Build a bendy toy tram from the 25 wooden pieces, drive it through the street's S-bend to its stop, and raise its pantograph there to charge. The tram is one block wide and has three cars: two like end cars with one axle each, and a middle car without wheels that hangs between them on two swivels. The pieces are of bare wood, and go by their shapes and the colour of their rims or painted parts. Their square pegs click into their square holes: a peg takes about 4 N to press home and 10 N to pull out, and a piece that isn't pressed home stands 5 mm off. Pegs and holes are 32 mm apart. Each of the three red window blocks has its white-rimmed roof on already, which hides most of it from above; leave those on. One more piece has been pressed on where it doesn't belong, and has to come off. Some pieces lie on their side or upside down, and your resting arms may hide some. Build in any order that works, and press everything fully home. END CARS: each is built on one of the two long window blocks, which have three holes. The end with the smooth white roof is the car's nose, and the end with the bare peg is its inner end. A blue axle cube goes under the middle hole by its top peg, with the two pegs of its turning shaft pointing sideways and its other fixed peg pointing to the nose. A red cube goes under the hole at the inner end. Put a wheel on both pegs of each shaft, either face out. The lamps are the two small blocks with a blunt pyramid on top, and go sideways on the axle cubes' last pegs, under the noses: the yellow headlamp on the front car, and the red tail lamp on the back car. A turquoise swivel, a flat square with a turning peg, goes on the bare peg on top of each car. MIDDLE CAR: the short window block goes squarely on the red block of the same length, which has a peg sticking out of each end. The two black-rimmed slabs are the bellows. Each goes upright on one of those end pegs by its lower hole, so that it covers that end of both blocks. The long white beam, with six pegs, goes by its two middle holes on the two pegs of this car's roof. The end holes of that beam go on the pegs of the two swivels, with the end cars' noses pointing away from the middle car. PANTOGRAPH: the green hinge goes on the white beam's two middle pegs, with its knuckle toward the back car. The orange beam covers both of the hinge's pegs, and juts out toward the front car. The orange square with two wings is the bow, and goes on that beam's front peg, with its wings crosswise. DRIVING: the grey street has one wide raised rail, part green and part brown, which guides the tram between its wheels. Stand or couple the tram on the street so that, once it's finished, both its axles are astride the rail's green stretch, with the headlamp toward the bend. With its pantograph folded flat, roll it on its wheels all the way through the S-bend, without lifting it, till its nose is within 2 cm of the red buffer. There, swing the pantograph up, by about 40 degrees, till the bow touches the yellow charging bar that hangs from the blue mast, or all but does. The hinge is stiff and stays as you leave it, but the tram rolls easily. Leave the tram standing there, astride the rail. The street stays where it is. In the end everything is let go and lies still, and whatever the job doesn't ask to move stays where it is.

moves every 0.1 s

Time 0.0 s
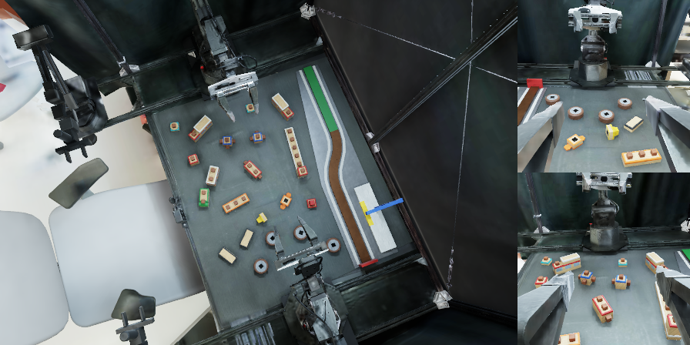C579 R521765269464500593593501536063 L493764343536499407407492464063

R503514513490503496486 L513508490510497504486
R506527527479505492486 L525516479519495508486
R514542539466509489492 L543526472530491514492
R520551543459511487500 L554533472536489517500
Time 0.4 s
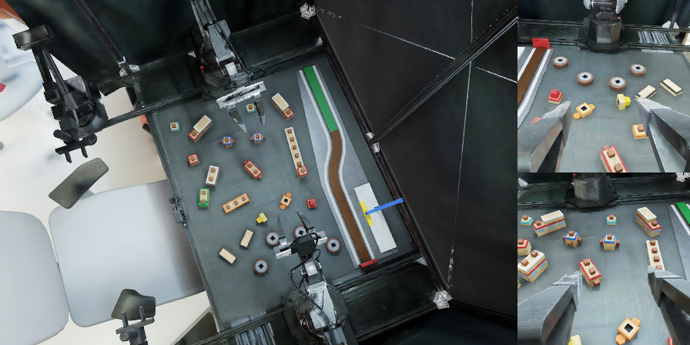C579 R524778278472532591596501529049 L502774336540529413410493456050

R526556538453515494500 L559538478535485526500
R529555532451519501500 L558539485532481533500
R524542523457528513500 L548531493521473538500
R518530518465537522500 L540521499512467539500
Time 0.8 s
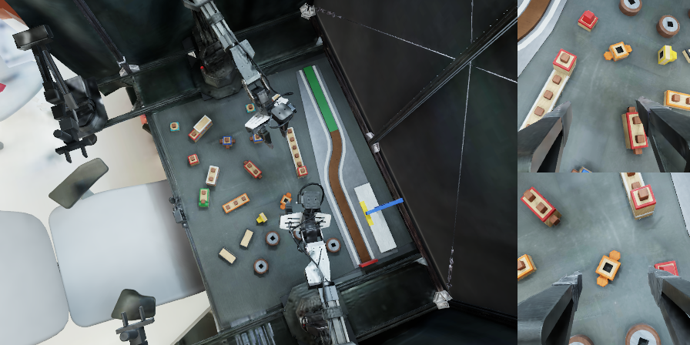C579 R533799287490578562598517495049 L519790331536574443432479430050

R509513514477538523500 L527508500504467532500
R506504513485536521500 L520500501500469526500
R502496511492529516500 L513494500497476517500
R501493510496523513500 L510491500497481512500
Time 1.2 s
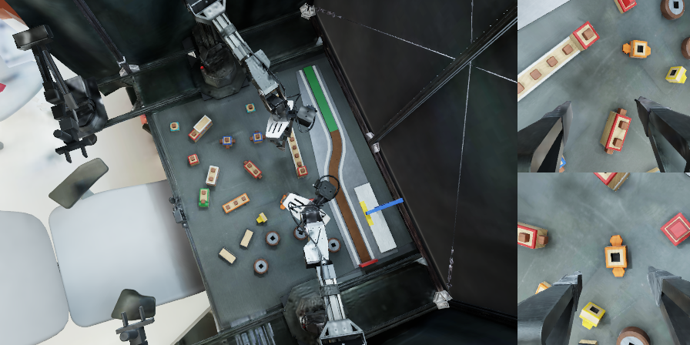C579 R534804289493588547579533449049 L525794332528586457469466411050

R500492511497525513500 L510491500496478512500
R500492512497529516500 L510490500495473514500
R501493514496538520500 L513493501494464519500
R503494516495545523500 L516495503494456522500
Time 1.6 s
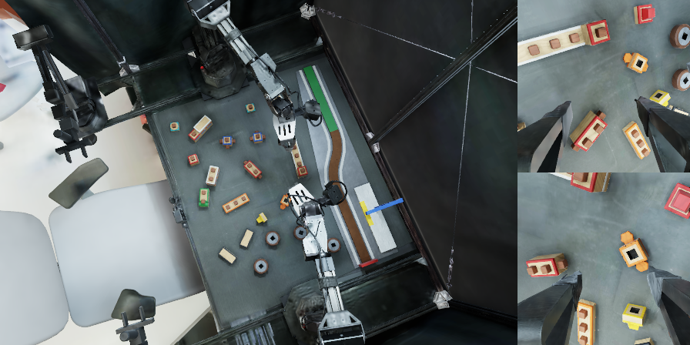C579 R534805292494590543542541419049 L527795332524590463512460409050

R506496518494549524500 L518498504494451523500
R507497519494550524500 L517502503495449523500
R511498518495549522500 L517505504496452520500
R513499518496546520500 L516506504498456517500
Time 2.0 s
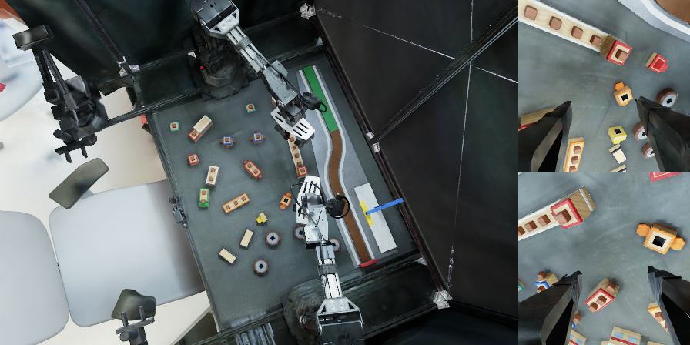C579 R536808297494593537472534410049 L532800333517595473572470438050

R513498516497538516500 L514505504498464513500
R512497514498531513500 L512503503499471510500
R511497513499528512500 L512504503499471509500
R512498513499528513500 L511506504499469509500
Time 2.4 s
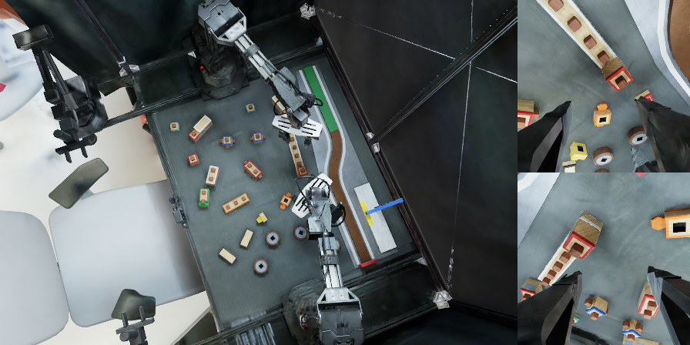C579 R539811301494594534433522429049 L535805335512597480594483472050

R515500516499535515500 L513511505500463510500
R517501518499540517500 L514515505500458511500
R514503520499536515500 L512519502501464510500
R510504520500529513500 L509520499500472508500
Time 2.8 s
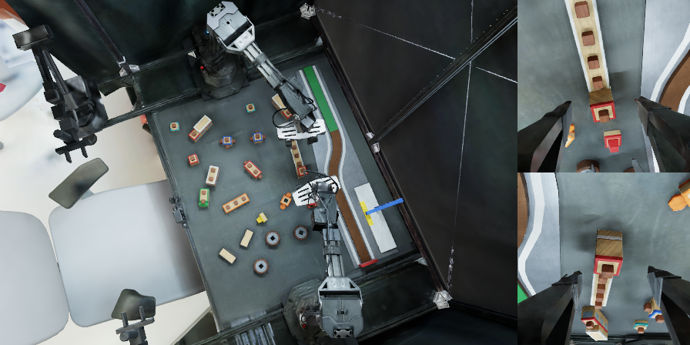C579 R543816306493594533406504467049 L538814336506599487599497516050

R501504522502515508500 L504519493499486505500
R494503524504504504500 L500518489497496502500
R494497518505500502500 L500508492
R496491511504499501500 L499500496
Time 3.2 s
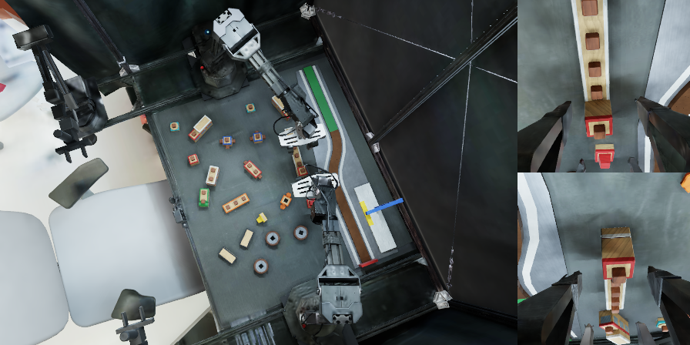C579 R543820311491594534403499477049 L539821334504599486597500524050

R497489506503499500500 L499495499
R498488505503498500500 L498494499
R498488505503498500500 L498494499
R498488504503499500500 L499493499
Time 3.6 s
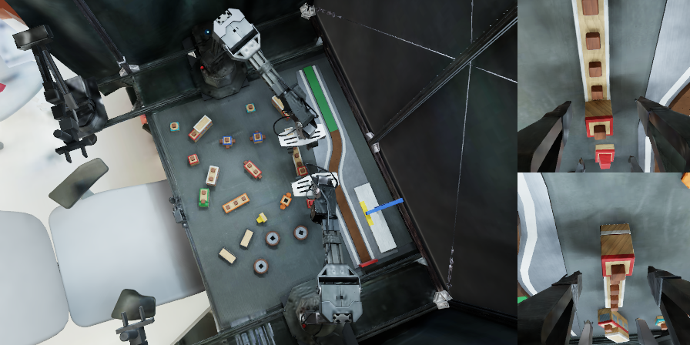C579 R543820312490593535403499476049 L538822333503599486597500524050

R499490503 L499494500
R499491502 L499494500
R499493502 L500494500
R499497501 L499496500
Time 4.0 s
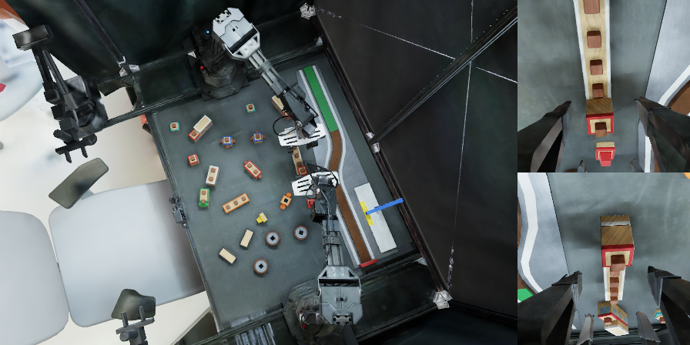C579 R543818312490593536403499476049 L538821333504599485597500524050

L499498500
hold
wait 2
R497509505501499500500 L500510498
R493519511 L498520497
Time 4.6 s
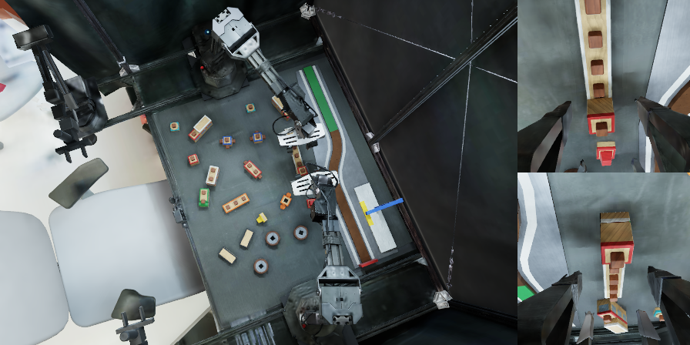C579 R542818313490592538403499475049 L538821333504599485597500523050

R492530513 L499528495500500501500
R493535514 L499535496
R496532512 L500537497
R497530510 L500538496
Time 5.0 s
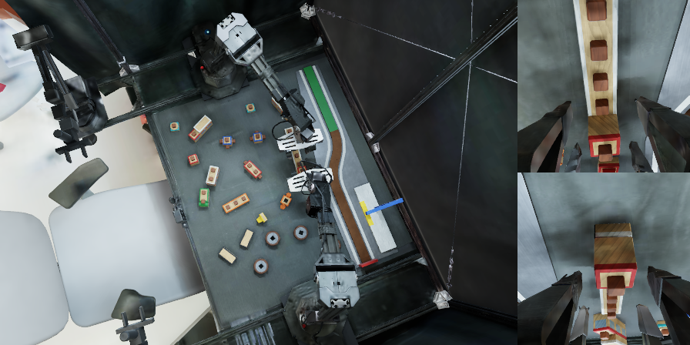C579 R540828318490592538403500475049 L538831332504599484597500524050

R498519506 L500534497
R500511502 L499530498
R500505501 L499520499
R500504501 L499512500
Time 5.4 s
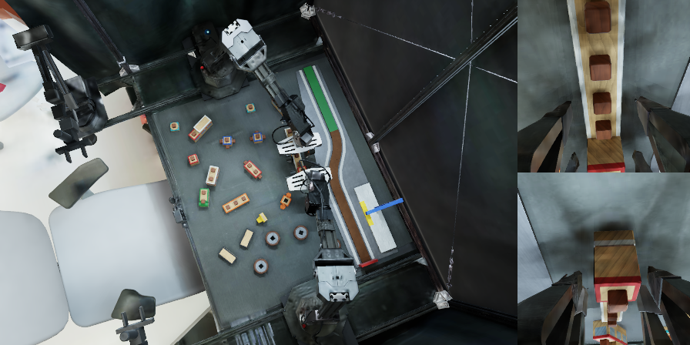C579 R540831319490592538403500475049 L538837331504599484597500524050

R500504500 L499507500
R500504499 L499507500
R500503499500499500460 L499507500501500501460
R500503500500499500460 L499504500501500500460
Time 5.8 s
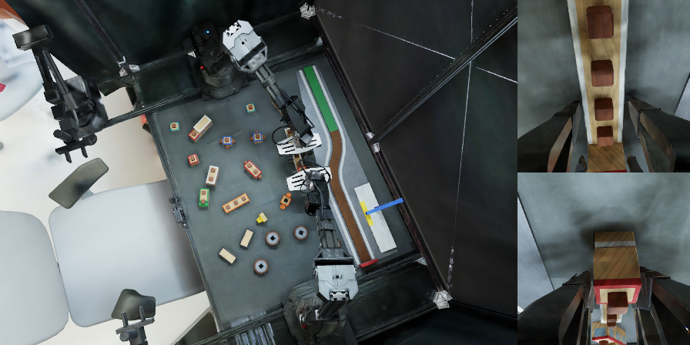C579 R540831319490592538403500474033 L538839331503599485597501524034

R501502499500500500464 L500503501501500500463
R501502499499500500470 L500501500500500500470
R501502499499500500470 L500501500500500500470
R500502499499500500470 L500501500500500500470
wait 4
R500501499 L499504502501500501490
R500500499 L498506505502500501490
R500497501501500500490 L497509507503501501490
R500494504502500500490 L496512509504501502490
R500490505503501500490 L496512508504501502490
R500487507504501501490 L497511508504501502490
R500486506504501501490 L497510508504501502490
R500484506504501501490 L497510507504501501490
R499481506504500500490 L497510507504501501490
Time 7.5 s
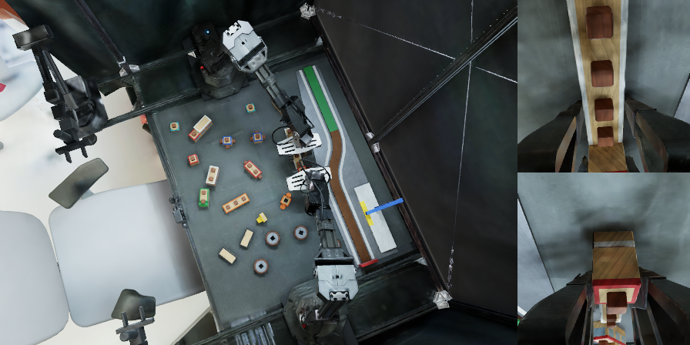C579 R540831319489592538403499474031 L538839331503599485597500524031

R499479506504500500490 L497510507504501502490
R499476505503500500490 L497510508503501502490
R501473504 L497510508503501502490
R501474503503500500490 L498507506
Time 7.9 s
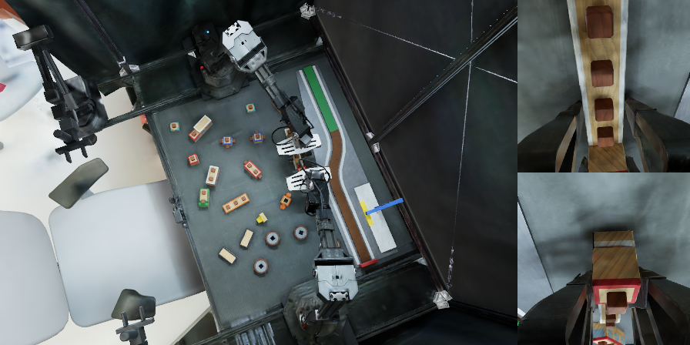C579 R539831318489593536403499474031 L538838330504599485597500523031

R500474503503500500490 L499506505502499501490
R500474503503500500490 L500505505502499501490
R501475503504499499490 L501504504501499501490
R501476504504499500490 L501503504
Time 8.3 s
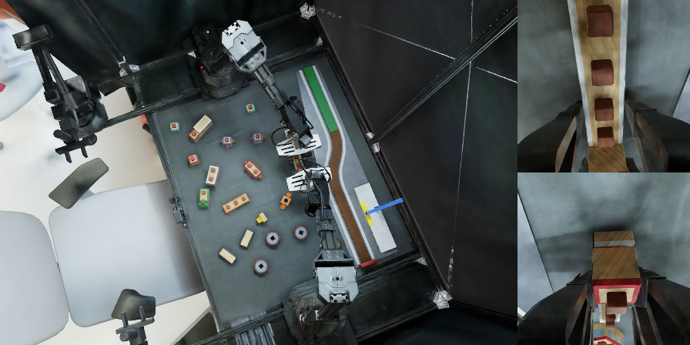C579 R539829317489593534403498474031 L538838329504599484597500523031

R500477504504499500490 L502503504501499501490
R501478505504500500490 L500505505
R501479505504500499490 L501505506
R501479506505500500490 L501505507
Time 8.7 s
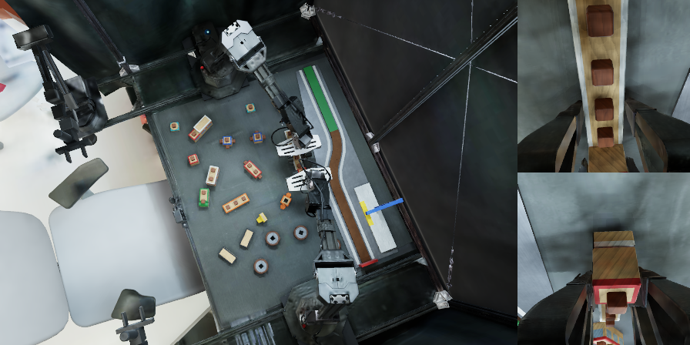C579 R539829317489594534403498474031 L538837329504598483597500524031

R501479506505500500490 L501506507
R500482506504500500490 L501507508
R501484506504500500490 L501508508503500502490
R501487506504500500490 L500508508503500502490
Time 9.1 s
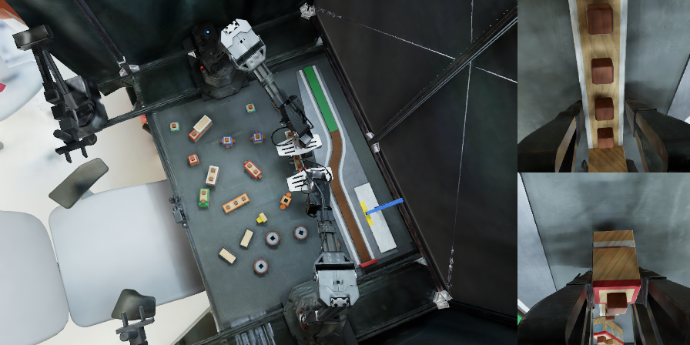C579 R540827317490593534403499474031 L538836328505598482597499524031

R500490506503500500490 L500510508503500502490
R499491506503500500490 L500511508503500502490
R499493505 L499511508503500502490
R499493505 L499511508503500502490
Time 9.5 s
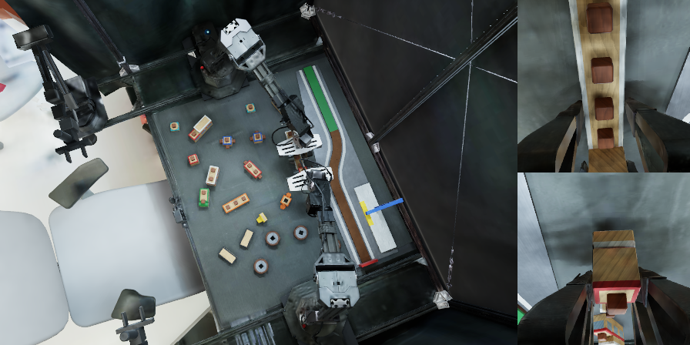C579 R540826317490593535403499474031 L538835328505598481597499524031

R499494505 L500512508503500502490
R500495504 L499512507503501502490
R500497503 L499512507503501502490
R499497503 L498513508504501502490
R499497503 L499513507504501502490
R500497503 L498513507504501502490
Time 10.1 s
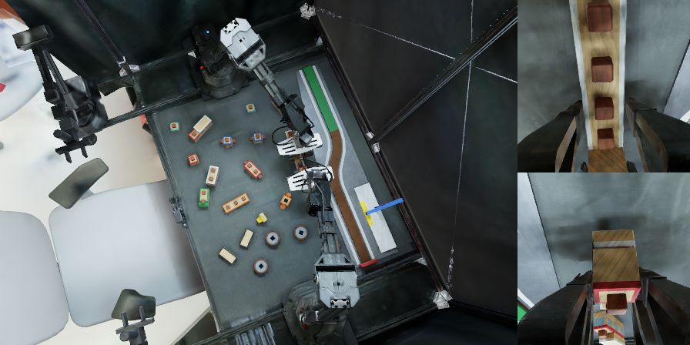C579 R540825317490593536403499474031 L539835328505598481597499524031

R500498503 L499514508503500502490
R500498503 L499513507503500502490
R500498502 L498514507504501502490
R500499501 L497511506503501502490
R500500499500500500490 L497509506503501502490
R500495502502500500490 L495514510505501502490
R499492505503501501490 L494519513506501503490
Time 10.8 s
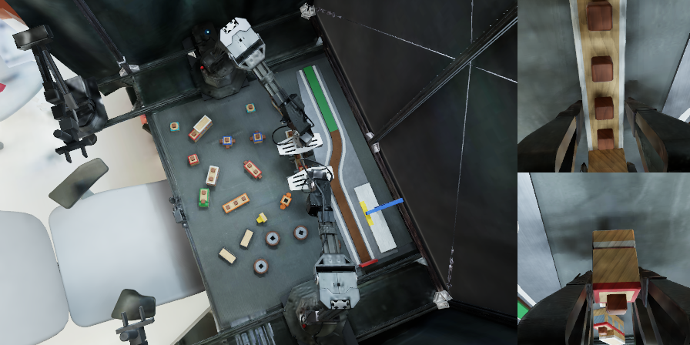C579 R540824318490593536403500474031 L539834329505598481597499524031

R498488508504501501490 L494519512506501503490
R498484510506501502490 L493519512506501503490
R498482510506501502490 L493519511506501503490
R499482509505501501490 L493520511506501504490
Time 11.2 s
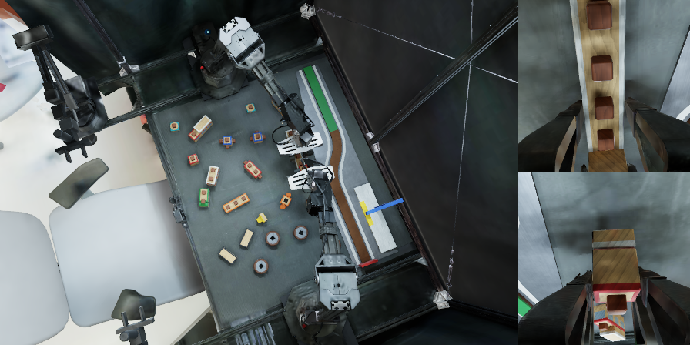C579 R540823318489592537403499474031 L539834329506598482597499525031

R498480508505501501490 L493521511506501504490
R498478507504501501490 L493521510506501504490
R500505493495500500490 L496510506503501502490
R501530482488500499490 L499503503
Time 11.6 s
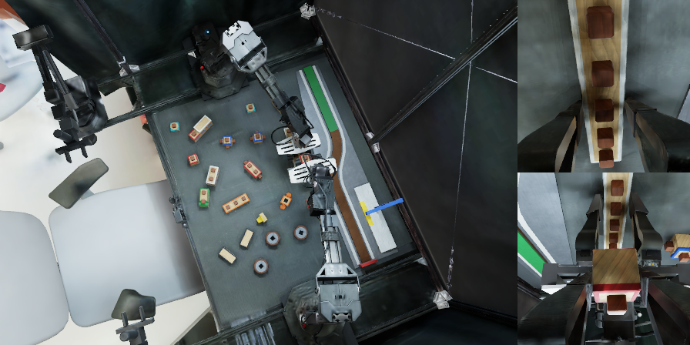C579 R539807324488586550403502474031 L537839331502599487597501524031

R501535480486500499490 L500499500500500500490
R502537480486500499490 L501496498499500499490
R502538481487500499490 L502494497498500499490
R502538481487500499490 L503492496
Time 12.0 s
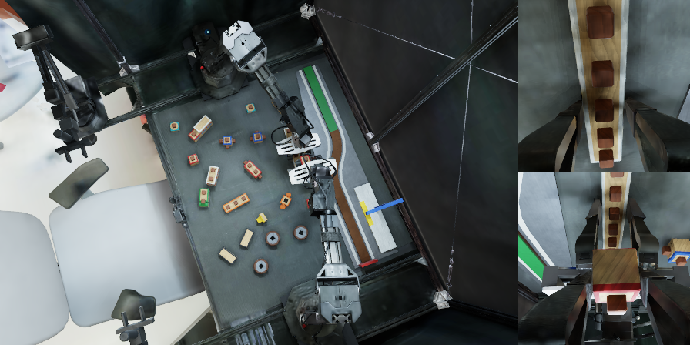C579 R539807323489587548404502474031 L537839331502599487597501524031

R502537481487500499490 L504490494497500498490
R502538481487500499490 L504488493496500498490
R502538482487500499490 L505487492495499498490
R502537483488501499490 L504487493496499498490
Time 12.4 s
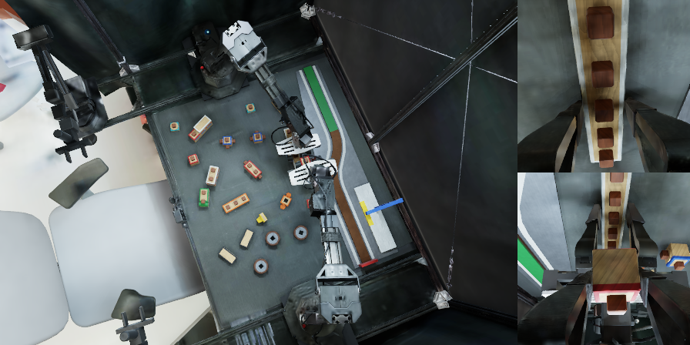C579 R539807322489588546404502473031 L537839330503599485597501524031

R502537484489501499490 L504488494497499498490
R501536485489501500490 L505489496498500498490
R501537484489500500490 L505488496497500498490
R502537485489500499490 L505488495497500498490
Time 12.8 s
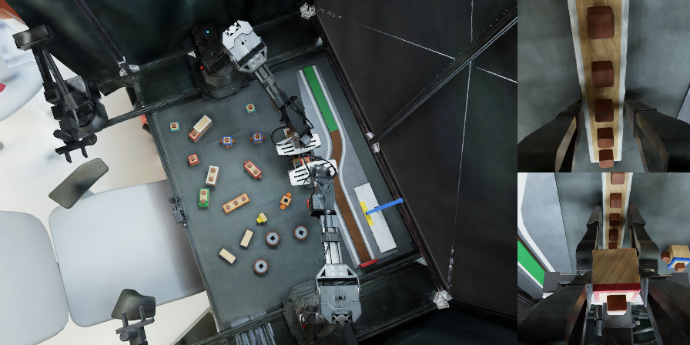C579 R540808321489589544404502473031 L537838330503599484597501524031

R501534486490500499490 L504489495498500498490
R501525489493500500490 L504490496
R501514493496500500490 L503493497
R500507496 L502496498
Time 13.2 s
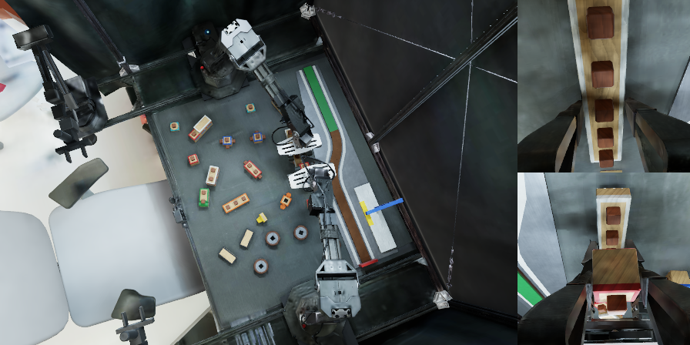C579 R540815318490592538404500473031 L538836329504598483597500524031

R499503499 L501498499
hold
hold
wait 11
L500500499499500500517
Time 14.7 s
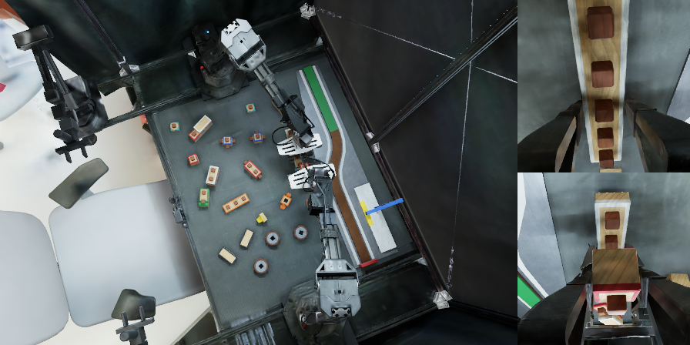C579 R540816318490592537404500473031 L538836329504598483597500524032

L501500500499499500517
L501500501500499500515
hold
hold
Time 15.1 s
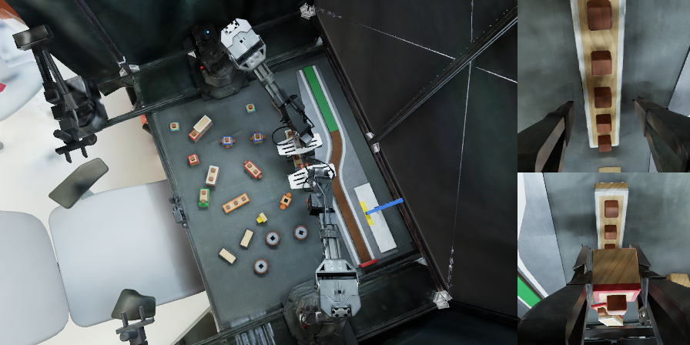C579 R540816318490592537404500473031 L538836329505598482597500524047

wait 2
L499489502
L499477504501501500500
R500492498 L500465510
R501483497 L502459515500501499500
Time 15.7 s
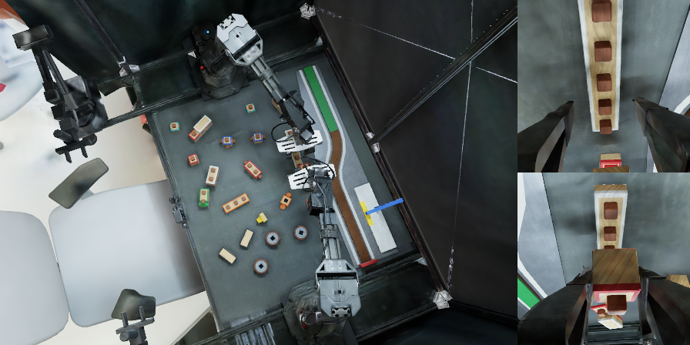C579 R540816317490593536404500473031 L537827331504598483597500524047

R492484502501493500490 L503453528499502497500
R484486510502486501490 L504449540498503495500
R468501521504475503490 L501453551499503494500
R454516528505468505490 L497459556500503494500
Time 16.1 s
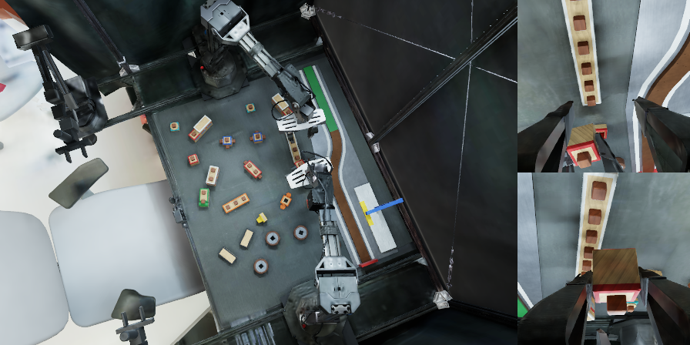C579 R533814321480592535412499452031 L539808343511597479598494521047

R447527531507466506490 L494468551501503494500
R445531532509467507490 L492477546501503495500
R460533525508476505490 L492486535502502497500
R474532517506486504490 L493493527502502499500
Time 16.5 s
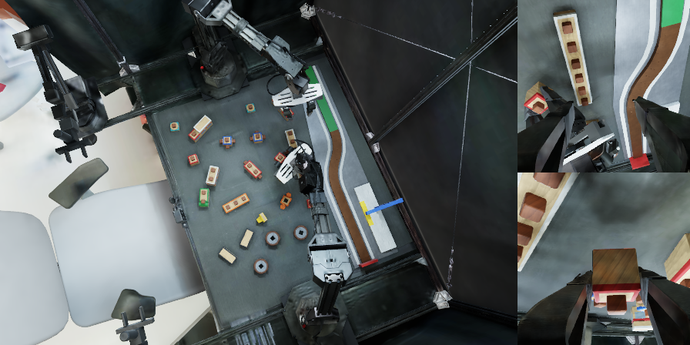C579 R518827329462587530436499423031 L537797357517596478597487518047

R488527511504495502490 L495501516
R495523507503499501490 L498506509
R497512504 L499508505
R498505501 L499508504
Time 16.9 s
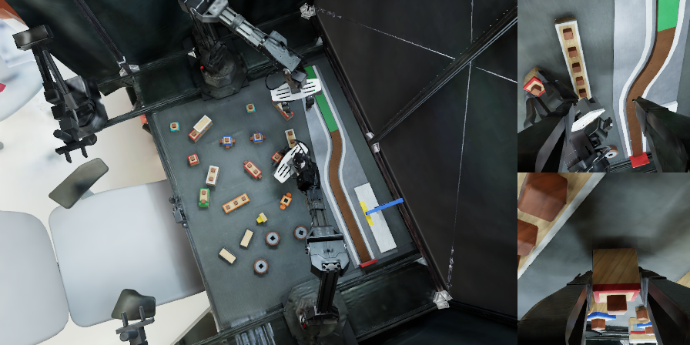C579 R516835331461586532438501422031 L536796359518596478597486517047

R498501499 L500509503
R498502498 L500509503
R498501498 L500507503
R498500498 L500506502
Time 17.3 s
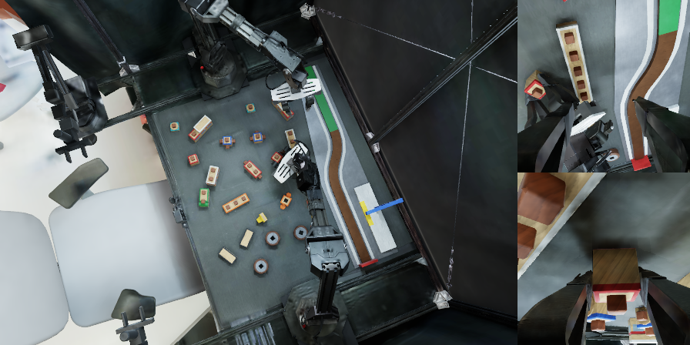C579 R516835331460586532438501422031 L536797360517596479598486517047

R499500498 L500504501
R499500499 L500503500
hold
hold
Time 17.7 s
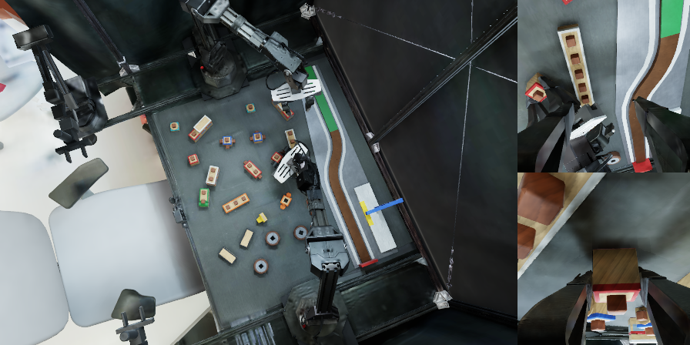C579 R516835331460586533438501422031 L536798360516597480598487517047

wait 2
R499500499499499500517 L486505502503512499500
R500500499499499500517 L473509504506524499500
R504490496500500500515 L456513508508538499500
R510479495 L446516509509547499500
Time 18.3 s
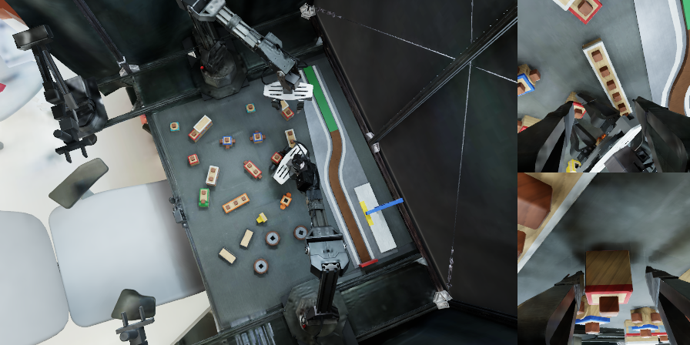C579 R516834329460586531439500421046 L526803363510598483597487482047

R517462490 L442519514509552499500
R523451485502500500500 L441521517509553499500
R524450481502499498500 L444522522508552500500
R520453478503498497500 L446524525508552501500
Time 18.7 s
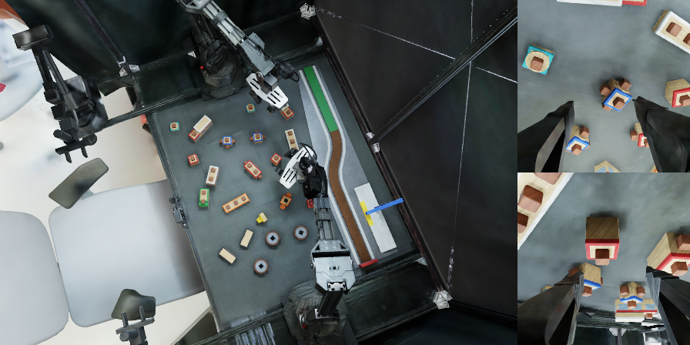C579 R520820323460586531441502419047 L506811370501600490565492424047

R514463479502498496500 L455523525507547501500
R510470482502498497500 L462522524506541501500
R509483490 L475521519505529501500
R508492497 L484520514504520501500
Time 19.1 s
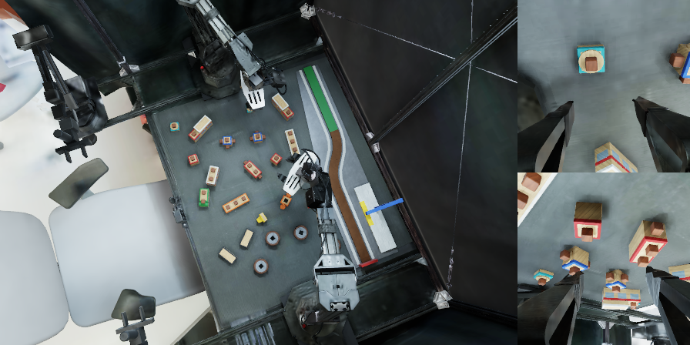C579 R521811317462587531445505417047 L493818378496600498524499403047

R508497501 L496521508503509499500
R507498502 L504522504502501498500
R507498502 L504515501
R506497502 L502508501
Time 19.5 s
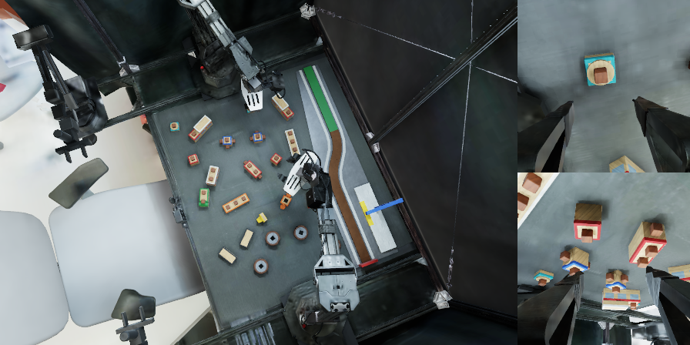C579 R522811317462587531445505417047 L493824380498600500519501402047

R506497502 L501503500
R503498501
R501498502
hold
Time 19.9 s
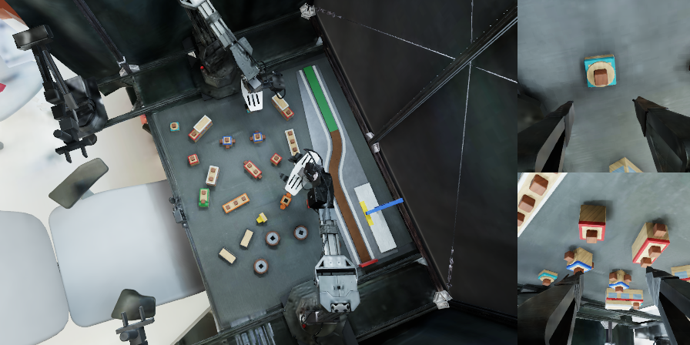C579 R523811317462587531444505417047 L494825380498600500520501402047

hold
hold
hold
hold
L501510500500499500500
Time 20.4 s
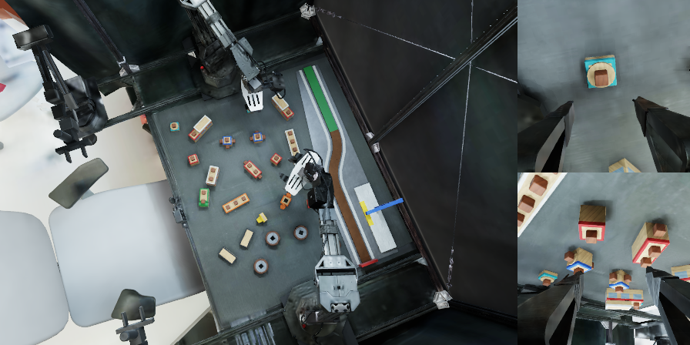C579 R523811317462587531444505418047 L494825380498600501520501402047

L501521499500497500500
L501529500500497500500
L501532500
L501528500
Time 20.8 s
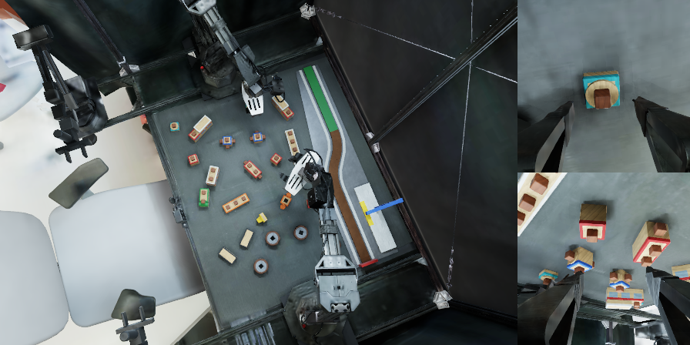C579 R523811318462587531444505418047 L494835380498600501523501403047

L501524500
L500514500
L500506501
hold
